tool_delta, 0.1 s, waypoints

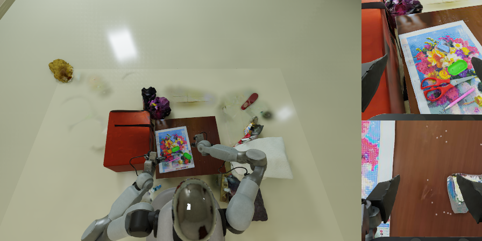R 148 1396 473, -9 91 41, 97 0 23, 65. L -169 1202 344, 11 59 80, 99 0 -14, 92. Camera 1445, 1 90 44, 100 -1 0

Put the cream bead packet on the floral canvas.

R482538494500500501501
